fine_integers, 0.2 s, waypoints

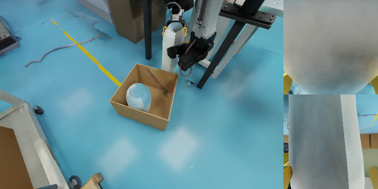R -170 -78 411, 38 81 -45, -90 43 2, 94. L -92 -5 405, -76 -47 -45, -53 85 1, 94. Camera -707 -315 870, 34 37 -87, 65 -76 -7
-17010,-7805,41144,-11169,17984,7136,9365,-9161,-527,40509,5674,-19729,3374,9400

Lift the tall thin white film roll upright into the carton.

-15896,-7861,40454,-11303,17641,6724,9382,-9248,-707,40594,5635,-19553,3299,9400
